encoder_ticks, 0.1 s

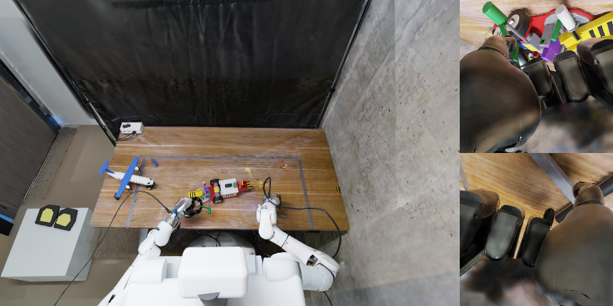R joints -58 -55 -36 -133 -89 -58 71, 397 -291 46, -12 -21 -97, -88 47 1, 37, tips -30 -137 240, -28 -184 241, -7 -144 142, 13 -146 138, 32 -150 128. L joints 93 39 5 -127 23 0 -5, 385 91 102, 13 -76 -64, 99 16 0, 3, tips -26 162 225, -30 173 227, -12 152 144, 5 158 133, 24 162 123. Camera -106 -29 1373, 55 -2 -83, -2 -100 2
1385,1423,1634,531,1040,1388,2854,37,-30,-137,240,-28,-184,241,-7,-144,142,13,-146,138,32,-150,128,3102,2489,2109,602,2313,2046,1996,3,-26,162,225,-30,173,227,-12,152,144,5,158,133,24,162,123

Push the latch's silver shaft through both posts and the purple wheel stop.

1383,1424,1636,531,1039,1390,2854,40,-30,-137,240,-28,-184,241,-7,-144,142,13,-146,138,32,-150,128,3086,2492,2124,625,2311,2037,2008,0,-27,162,226,-30,173,227,-12,152,144,5,158,133,24,162,123
